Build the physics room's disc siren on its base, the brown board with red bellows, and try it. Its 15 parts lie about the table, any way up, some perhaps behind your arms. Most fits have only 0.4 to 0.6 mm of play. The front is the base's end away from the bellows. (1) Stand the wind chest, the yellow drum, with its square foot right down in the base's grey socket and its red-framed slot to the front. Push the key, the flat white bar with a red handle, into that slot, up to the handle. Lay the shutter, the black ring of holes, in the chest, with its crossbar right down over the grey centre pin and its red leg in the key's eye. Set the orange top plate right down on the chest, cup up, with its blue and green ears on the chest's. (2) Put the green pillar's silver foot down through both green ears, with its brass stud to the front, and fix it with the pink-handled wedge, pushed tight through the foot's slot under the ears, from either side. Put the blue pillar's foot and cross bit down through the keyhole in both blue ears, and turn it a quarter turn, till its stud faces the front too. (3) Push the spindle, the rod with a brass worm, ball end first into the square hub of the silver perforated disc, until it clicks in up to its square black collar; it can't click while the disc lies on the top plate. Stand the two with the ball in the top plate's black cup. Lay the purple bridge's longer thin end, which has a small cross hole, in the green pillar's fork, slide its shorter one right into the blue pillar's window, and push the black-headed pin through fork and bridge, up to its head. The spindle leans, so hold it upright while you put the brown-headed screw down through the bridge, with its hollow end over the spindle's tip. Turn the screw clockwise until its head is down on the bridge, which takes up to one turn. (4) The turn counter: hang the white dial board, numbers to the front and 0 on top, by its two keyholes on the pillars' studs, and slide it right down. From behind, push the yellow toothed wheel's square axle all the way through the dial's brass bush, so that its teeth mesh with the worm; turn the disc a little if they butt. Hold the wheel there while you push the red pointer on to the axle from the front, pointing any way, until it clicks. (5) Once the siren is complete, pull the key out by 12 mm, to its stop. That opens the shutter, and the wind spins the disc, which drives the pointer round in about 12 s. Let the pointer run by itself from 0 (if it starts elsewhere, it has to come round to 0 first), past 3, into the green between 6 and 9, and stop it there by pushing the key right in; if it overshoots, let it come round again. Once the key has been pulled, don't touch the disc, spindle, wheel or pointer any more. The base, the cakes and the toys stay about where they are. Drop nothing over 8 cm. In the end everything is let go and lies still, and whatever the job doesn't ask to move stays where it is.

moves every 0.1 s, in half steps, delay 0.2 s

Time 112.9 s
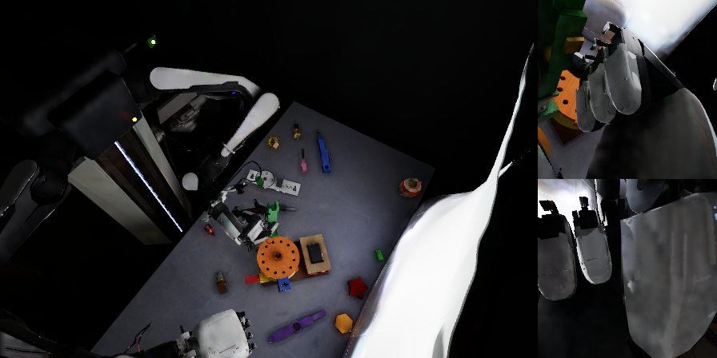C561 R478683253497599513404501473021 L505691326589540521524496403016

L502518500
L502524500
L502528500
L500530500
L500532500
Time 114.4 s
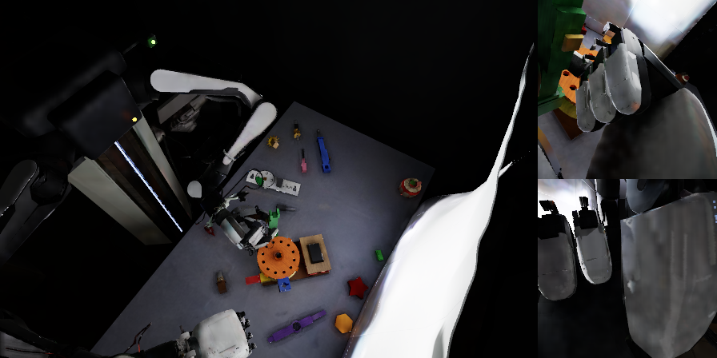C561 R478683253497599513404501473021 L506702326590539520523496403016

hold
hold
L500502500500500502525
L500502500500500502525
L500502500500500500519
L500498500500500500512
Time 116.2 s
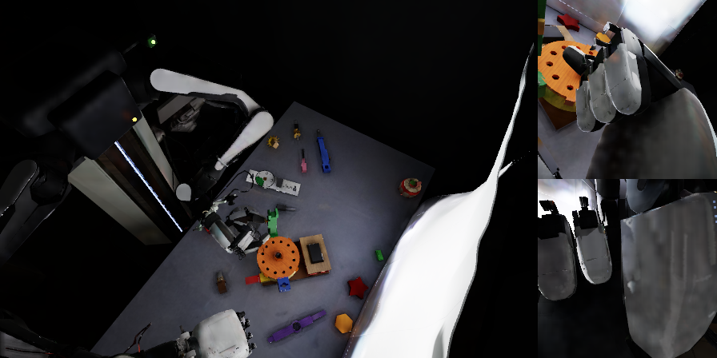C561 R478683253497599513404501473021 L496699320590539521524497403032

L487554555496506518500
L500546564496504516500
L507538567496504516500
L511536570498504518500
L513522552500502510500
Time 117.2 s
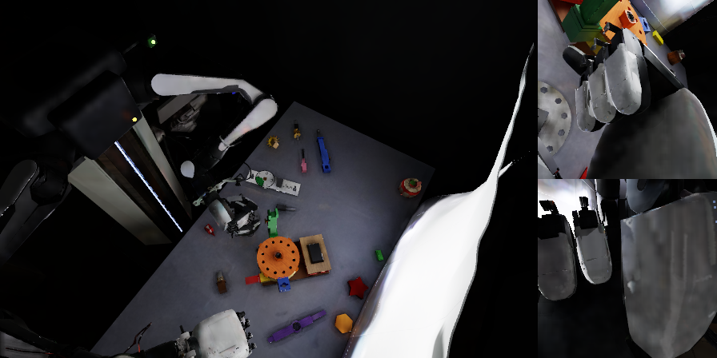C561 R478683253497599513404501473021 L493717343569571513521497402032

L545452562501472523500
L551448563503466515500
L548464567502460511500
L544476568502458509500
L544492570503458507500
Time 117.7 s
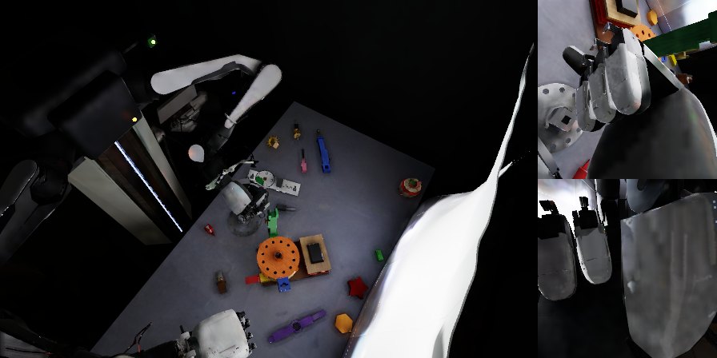C561 R478683253497599513404501473021 L500711355551582526541503409032

L542500567499458504500
L545510564500458502500
L547514562500458500500
L549518556500456498500
L550520552498456498500
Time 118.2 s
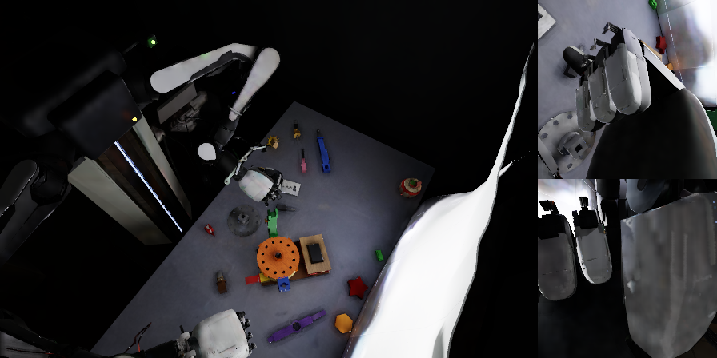C561 R478683253497599513404501473021 L508713370534585541569507428032

L551524547497458497500
L552524543497458497500
L553524537497458497500
L552524532497458497500
L551524528497460497500
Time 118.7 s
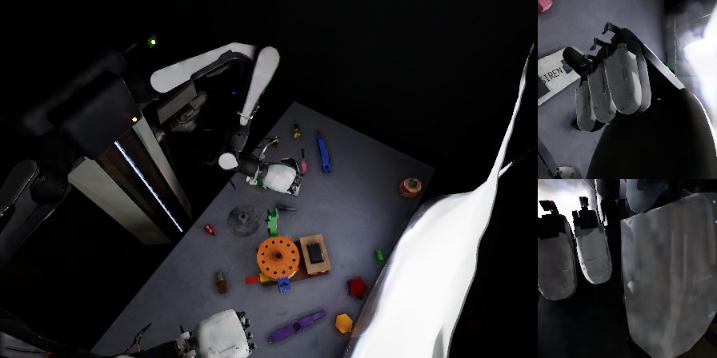C561 R478683253497599513404501473021 L520719383516586549592505461032

L546520521495464497500
L536516512495474497500
L529514509497480497500
L523512507496482499500
L521510505496484499500
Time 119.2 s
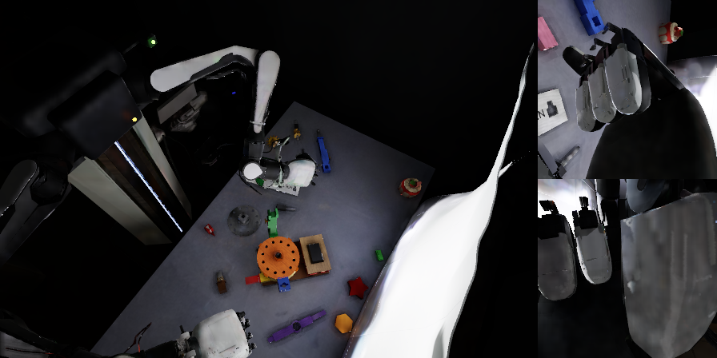C561 R478683253497599513404501473021 L529723388507587549599502484032

L519508504498486500500
L516508504498490500500
L512508501498492500500
L512506501498492500500
L512506503496490499500
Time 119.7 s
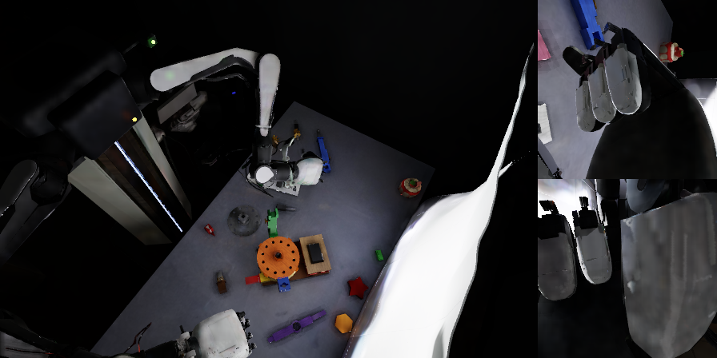C561 R478683253497599513404501473021 L533725390502588548600501495032

L512506503496490499500
L508504502498494500500
L503502497
L499500496
hold
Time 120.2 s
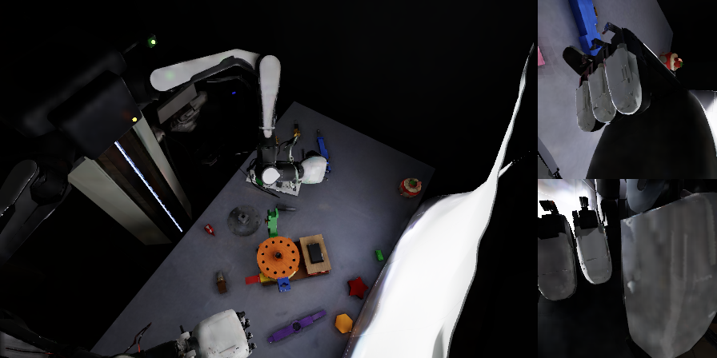C561 R478683253497599513404501473021 L535725391500588547600500500032

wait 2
L501518504
L499536512
L498542518
L498536518
L499526512
L501520506
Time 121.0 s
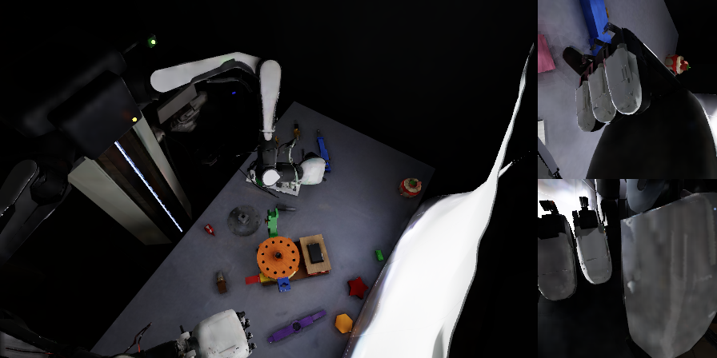C561 R478683253497599513404501473021 L535732393499589546600501501032

L502512502
L500506500
L500502500500502498466
L500502502500502498466
L500502502500502500479
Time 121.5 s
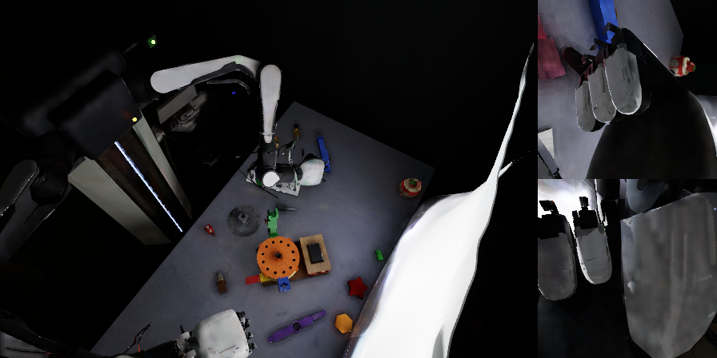C561 R478683253497599513404501473021 L535734393500589546600500501023

L500500502502500500490
L500500502502500500490
L500500500500500500490
L500488500
L500474500
L502460500
L503452503
L505464505
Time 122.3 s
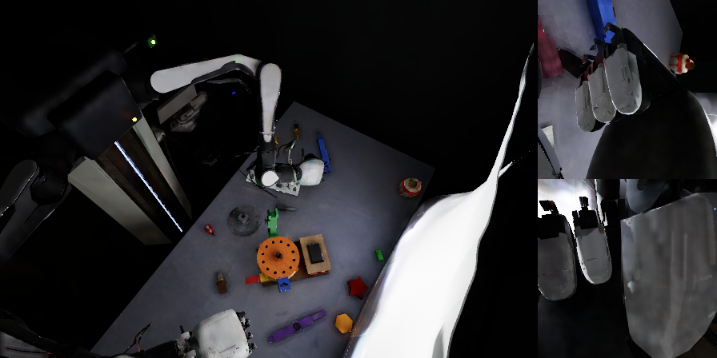C561 R478683253497599513404501473021 L534730393500589546600501499014

L505482505
L503492505
L502496502
L502496500
hold
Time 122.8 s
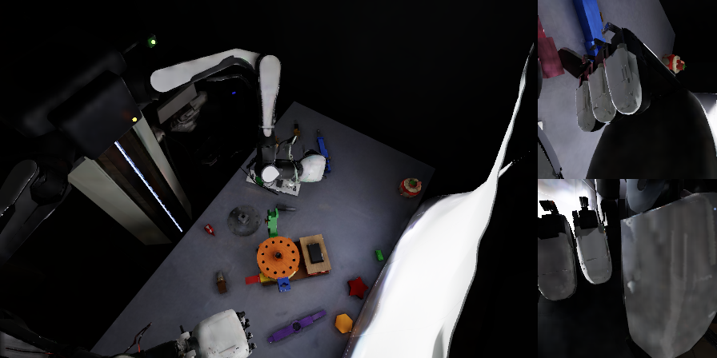C561 R478683253497599513404501473021 L535727393500589546600500500014

L486490491500506502490
L468486480499512506490
L450480468496520507490
L441474462496524509490
L441472464496524509490
L441472462496522509490
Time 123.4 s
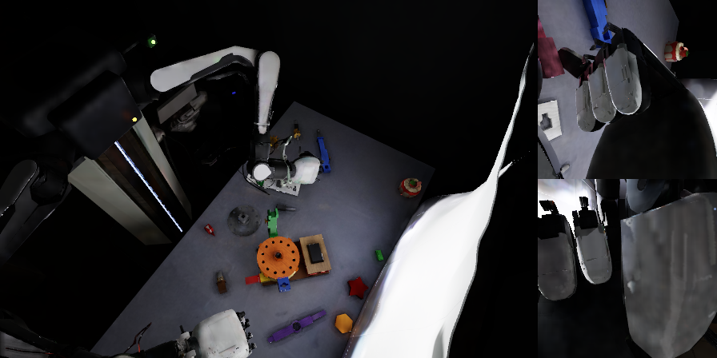C561 R478683253497599513404501473021 L525723387501590545599506487014

L442472460496524509490
L438472457494524509490
L458482470495518505490
L458482468497518505490
L452478460497522505490
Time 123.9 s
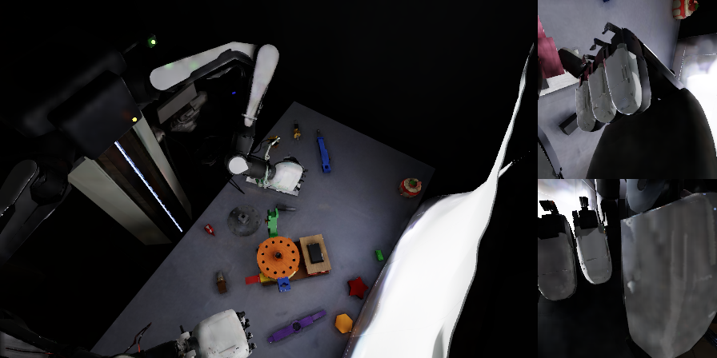C561 R478683253497599513404501473021 L513718379502591541595511470014

L442476450492526506490
L459486464494518507490
L460490462495520505490
L454488450495524503490
L446486440495528505490
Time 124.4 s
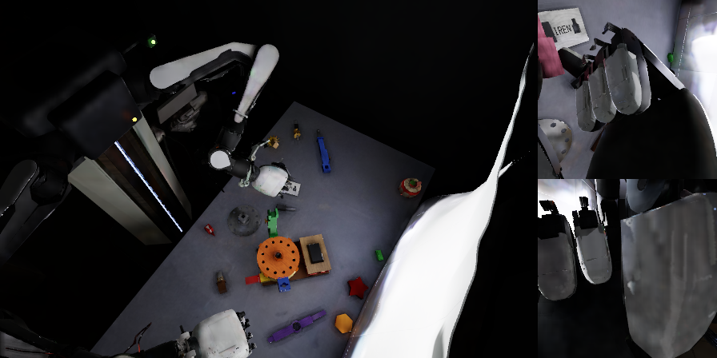C561 R478683253497599513404501473021 L505714372505592539589513456014

L442496431493530505490
L444502430492532500490
L448506431494530501490
L449514429496530499490
L453520428497528495490
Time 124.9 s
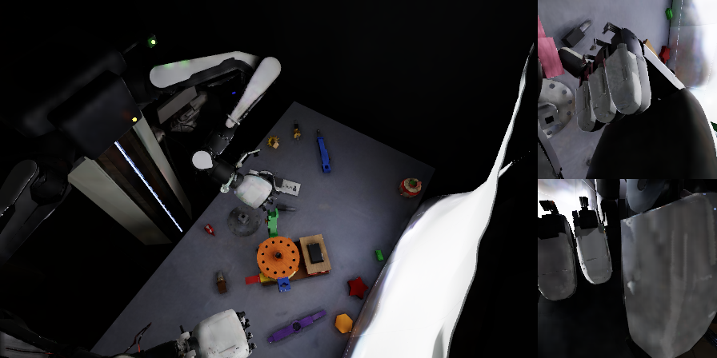C561 R478683253497599513404501473021 L493712357514594532575511435014

L452526423497528493490
L463522446499518496490
L462520444499516496490
L463518436500518492490
L460522423500520490490
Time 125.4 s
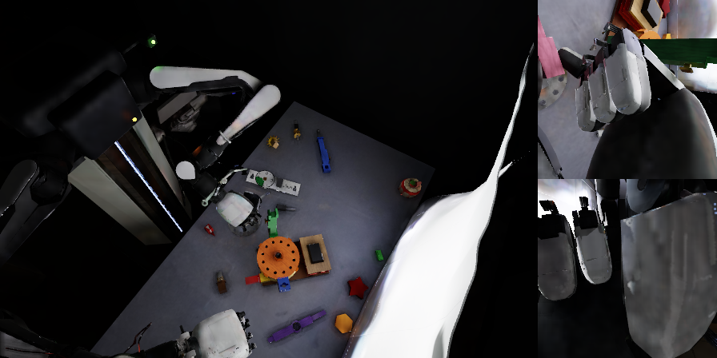C561 R478683253497599513404501473021 L487715345524593528565506424014

L464520442499514496490
L462518442499512496490
L465514437502514490490
L463514422503516488490
L464512441499512494490
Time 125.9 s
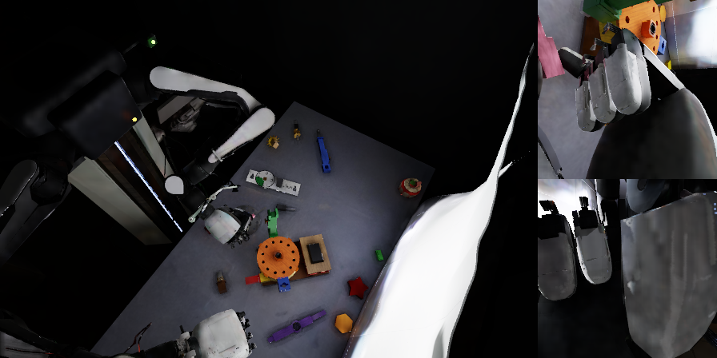C561 R478683253497599513404501473021 L482718331536590526557502418014

L469514439499512496490
L479514442502512492490
L483516441502510492490
L482512453499508496490
L497514470
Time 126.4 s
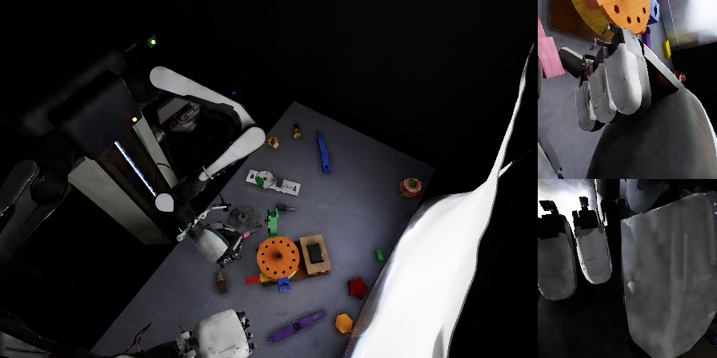C561 R478683253497599513404501473021 L478721317544586524549500413013

L509516486
L518516494
L517514498
L516512500
L516508502
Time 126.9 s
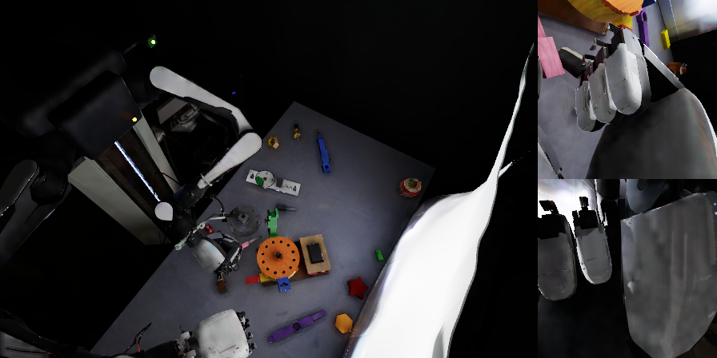C561 R478683253497599513404501473021 L479724314545586523547499412013

L516506504
L518502504
L518502504
L512502503
L506502501
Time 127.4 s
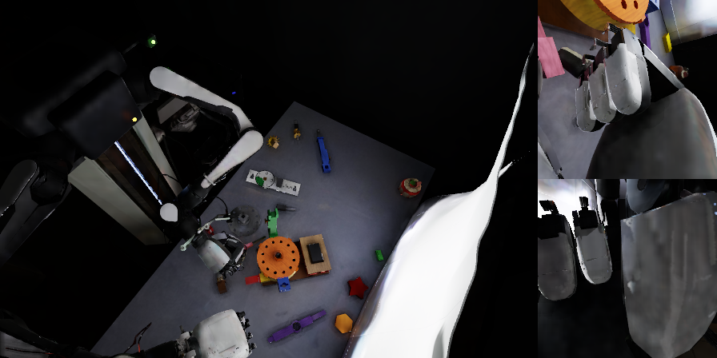C561 R478683253497599513404501473021 L482725314545586523547499412013

hold
hold
L505502503
L509502506
L508500508
L508500508500500498490
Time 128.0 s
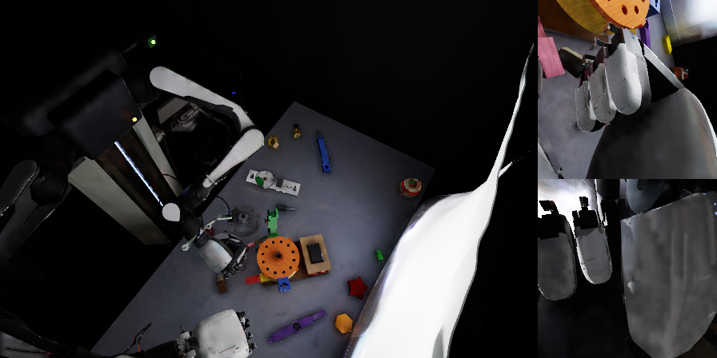C561 R478683253497599513404501473021 L483725315545586523547499412013

L507500504
L507498504
L508496502
L506496501
L505496497
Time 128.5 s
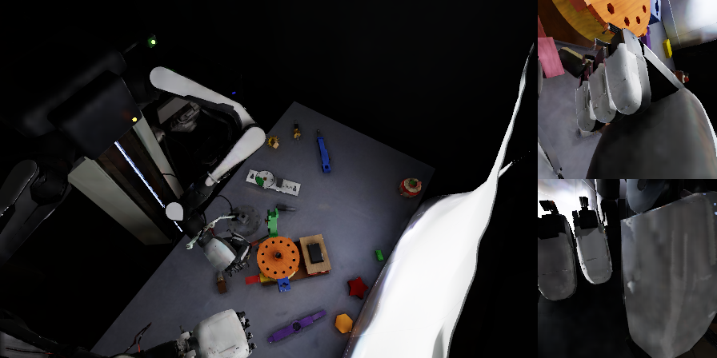C561 R478683253497599513404501473021 L485725316546586523547499412013

L505496495
L506496493
L506498493
L502498500498508500490
L500498508498516500490
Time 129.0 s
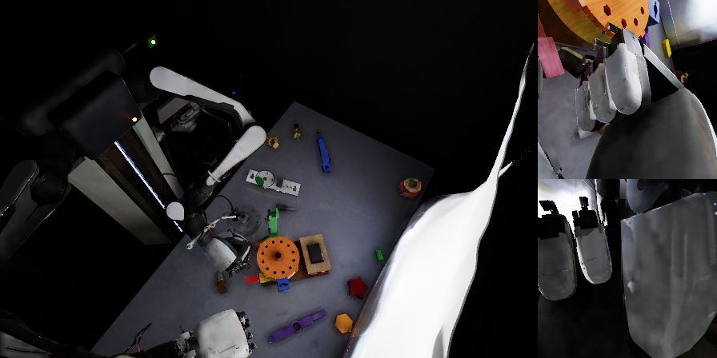C561 R478683253497599513404501473021 L485725315546586523547499412013

L501498515498524498490
L500498516500526500490
L503498513500518500490
L506496512500514500490
L506496512500514498490
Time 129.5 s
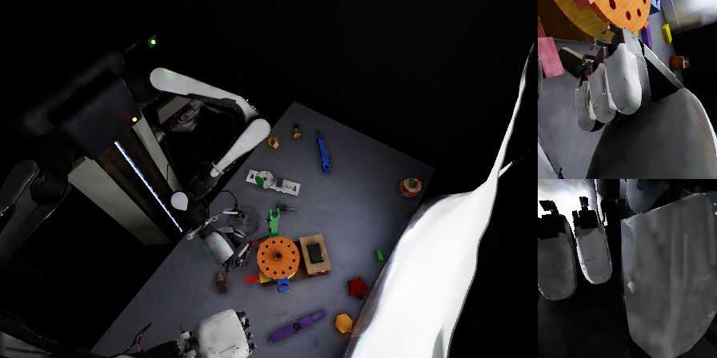C561 R478683253497599513404501473021 L485725318548586515533499405013

L505496513498516498490
L506496510498512498490
L506496510500512498490
L504498511500512498490
L505498507500508498490
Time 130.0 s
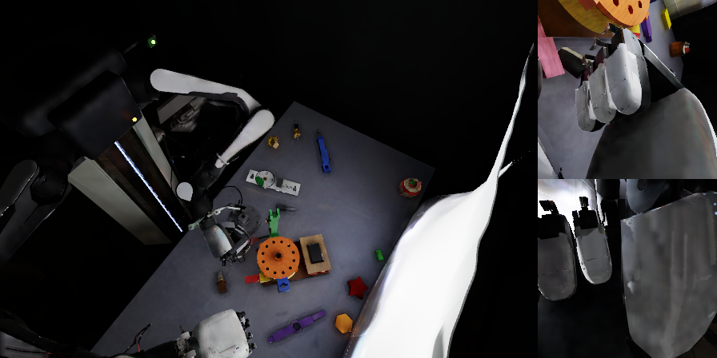C561 R478683253497599513404501473021 L485725321550586510522498403013

L505496503
L502498500
L500498500
hold
L505498503
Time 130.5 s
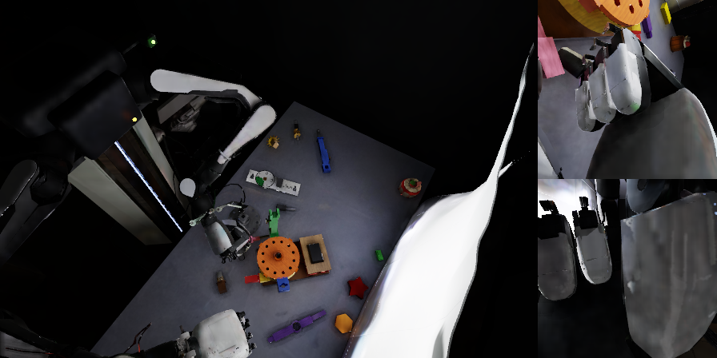C561 R478683253497599513404501473021 L485725321551586509520498402013

L511498505502504500490
L519498506
L523496505
L523496505
L522498503
L516498502
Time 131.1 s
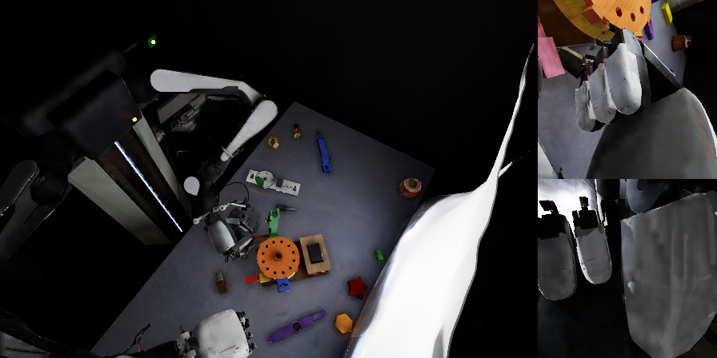C561 R478683253497599513404501473021 L489725323551586509518500402013

L512498501
L512498503
L512498501
L512498503
L512500501
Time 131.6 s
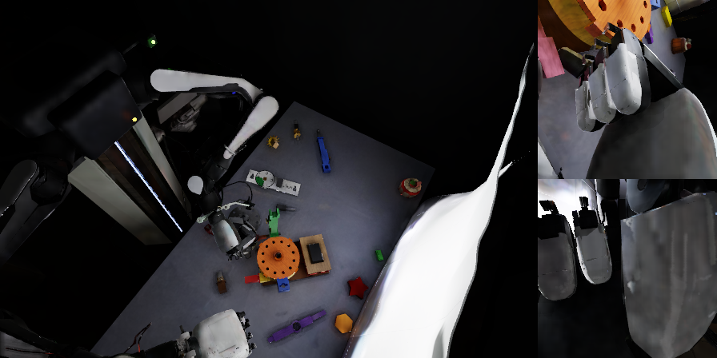C561 R478683253497599513404501473021 L491725323551586508517499402013

L512500501
L514500503
L516500504
L516500504
L514500501
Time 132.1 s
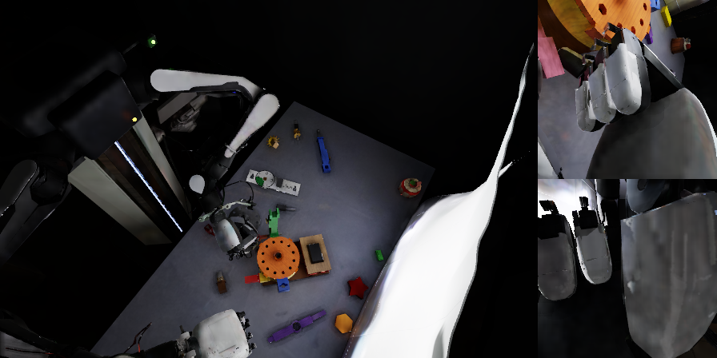C561 R478683253497599513404501473021 L491725323550586508516499401013

L514500501
L514500501
L514500501
L514500501
L514500501
L514500503
L514500503
L514500503
L514500503
L514500503
L514500503
L514500503500498498525
L514500503500498498525
L514500503500496498520
L504498501498498500512
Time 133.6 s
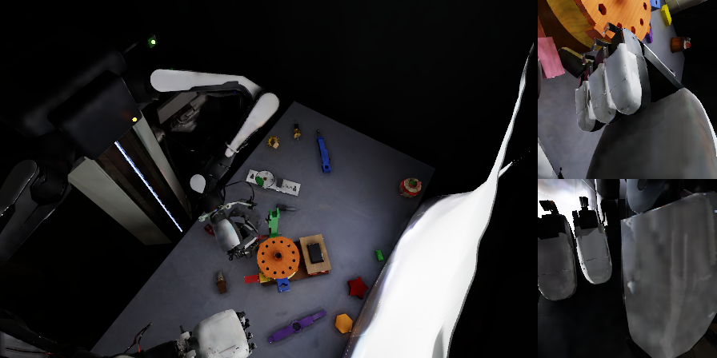C561 R478683253497599513404501473021 L493725323551586508516499401021

L497500497500500500508
L494500499500502500506
L494500499500500502505
L496500499500500500505
L498500498500500500505
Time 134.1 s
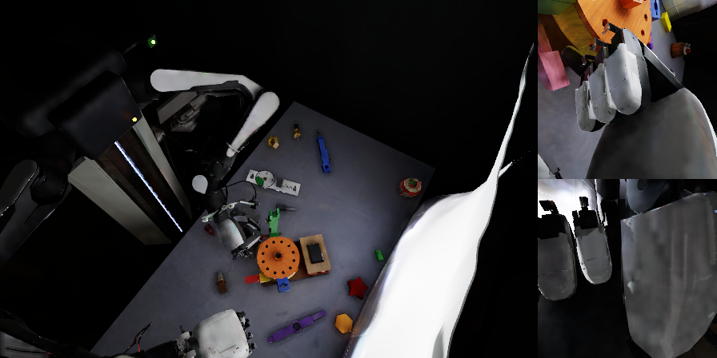C561 R478683253497599513404501473021 L494724323551586509518499402030

L484488496500502502500
L470476495
L470454516500494502506
L475440537497484503506
L495450558497476503505
L516464571498472502505
L524476573498472502500
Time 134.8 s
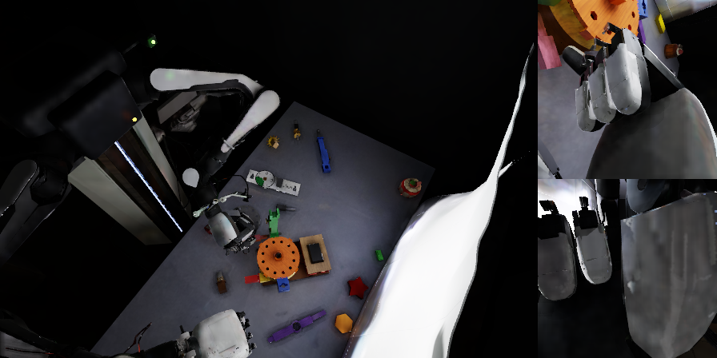C561 R478683253497599513404501473021 L489714330548587512527498404031

L532484575498472500500
L533490577500470500500
L533492571500472500500
L540498569500472500500
L545506570498472500500
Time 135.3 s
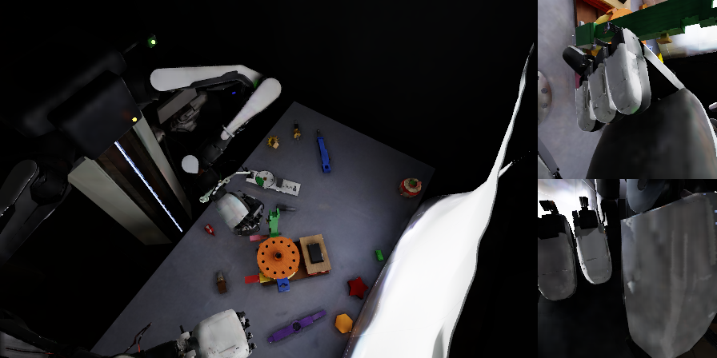C561 R478683253497599513404501473021 L495712344543588519547496412032

L546508568500472498500
L550508567500472498500
L553512564498472500500
L557512566500472498500
L560510567500472498500
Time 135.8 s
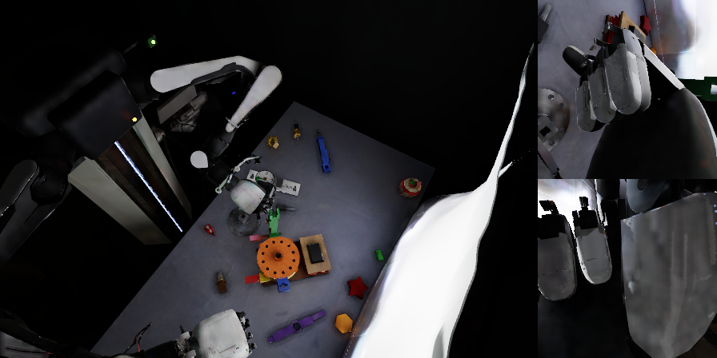C561 R478683253497599513404501473021 L504715359535590525567495426032

L561510565500470498500
L561508563500472498500
L563506564498472498500
L563502566498472500500
L561498563500472500500
